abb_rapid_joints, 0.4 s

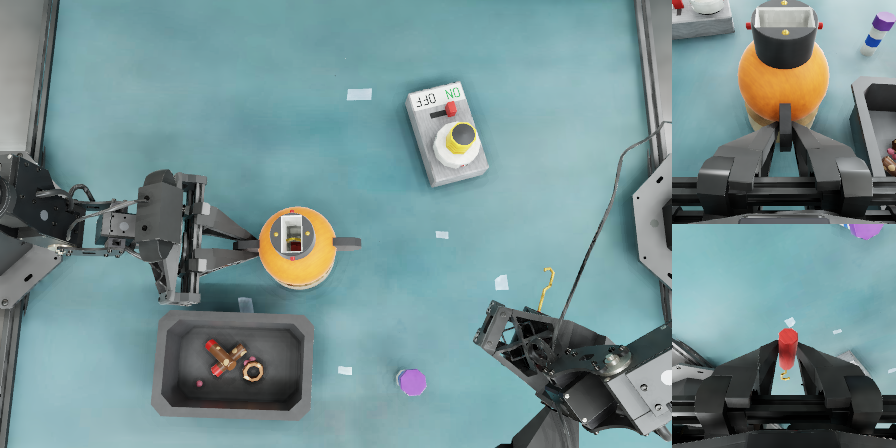R joints 33 0 19 -9 72 -30, -149 -183 154, 16 -3 -99, 42 91 4, 15. L joints -8 2 71 -11 -46 2, -32 132 65, -2 -88 -48, -100 0 4, 10. Camera -151 35 781, 20 -2 -98, 0 -100 2
T_ROB_R: MoveAbsJ [33.4,0.2,18.9,-8.8,71.6,-29.8], vmax, fine, tool0;
T_ROB_R: g_MoveTo 14.8;
T_ROB_L: MoveAbsJ [-8.4,2.3,71.0,-10.6,-46.2,2.1], vmax, fine, tool0;
T_ROB_L: g_MoveTo 9.7;

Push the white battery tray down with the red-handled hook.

T_ROB_R: MoveAbsJ [38.4,9.4,21.0,-13.5,70.3,-25.3], vmax, fine, tool0;
T_ROB_R: g_MoveTo 0.0;
T_ROB_L: g_MoveTo 0.0;
